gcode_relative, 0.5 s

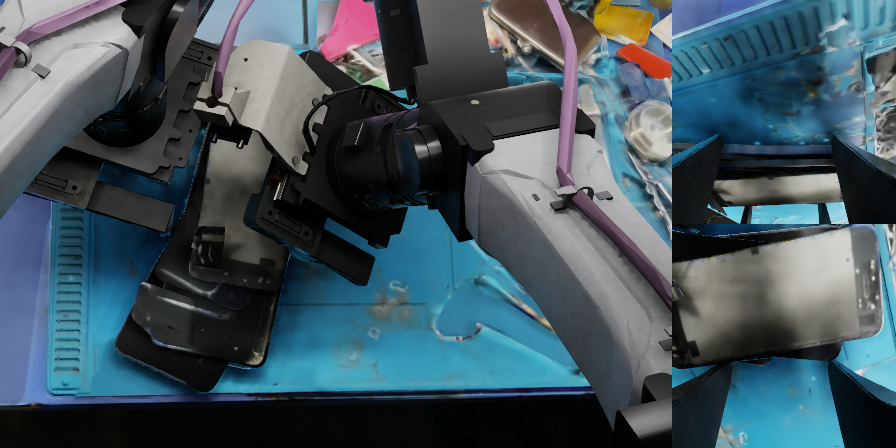R 357 -113 23, 17 50 -85, 94 -33 -1, 72. L 383 -12 17, -1 1 -100, 95 -31 -1, 82. Camera 124 -4 802, 27 -15 -95, -4 -99 14

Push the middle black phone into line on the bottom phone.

T1 G91 G1 X-0.5 Y1.3 Z0.3 A0.4 B0.1 C0.3 S71.2
T2 G91 G1 X11.8 Y-2.5 Z8.1 A-0.1 B-0.5 C-2.5 S82.3
